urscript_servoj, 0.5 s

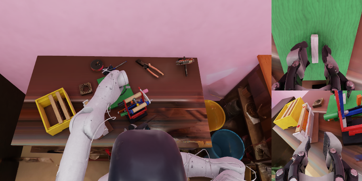R joints -48 -44 4 -129 -18 38 -14, 341 42 127, 72 67 -17, 56 -72 -41, 28. L joints -9 -98 60 -28 -81 39 -38, 635 124 39, 32 13 -94, 39 -92 1, 29. Camera 78 14 1111, 45 -2 -90, -1 -100 1
servoj([-0.8332, -0.7647, 0.0770, -2.2504, -0.3194, 0.6706, -0.2394]) # right
rq_move(196) # right
servoj([-0.1653, -1.7129, 1.0419, -0.4818, -1.4097, 0.6891, -0.6712]) # left
rq_move(194) # left

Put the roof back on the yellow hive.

rq_move(195) # right
servoj([-0.1222, -1.7357, 1.0614, -0.4084, -1.3918, 0.6816, -0.7070]) # left
rq_move(255) # left
